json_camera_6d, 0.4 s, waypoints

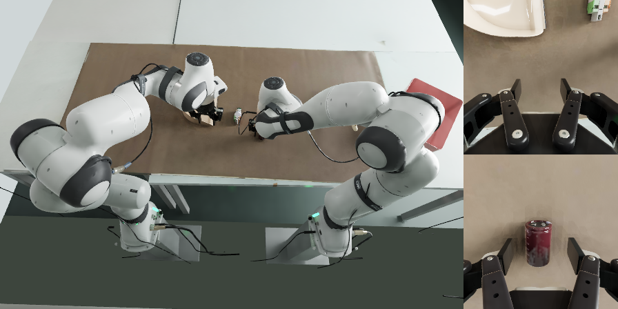R 142 -89 1208, -1 45 89, 99 14 -6, 66. L -102 -136 1099, 0 44 90, 99 15 -7, 57. Camera 1060, 1 -44 -90
{"right": {"position": [0.142, -0.089, 1.208], "rotation": [0.154, -0.882, 0.446, 0.988, 0.142, -0.060], "gripper": 0.066}, "left": {"position": [-0.102, -0.136, 1.099], "rotation": [0.166, -0.884, 0.438, 0.986, 0.150, -0.072], "gripper": 0.057}}

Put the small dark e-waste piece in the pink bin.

{"right": {"position": [0.141, -0.091, 1.208], "rotation": [0.155, -0.881, 0.446, 0.988, 0.143, -0.061], "gripper": 0.066}, "left": {"position": [-0.102, -0.136, 1.099], "rotation": [0.166, -0.884, 0.437, 0.986, 0.150, -0.071], "gripper": 0.057}}
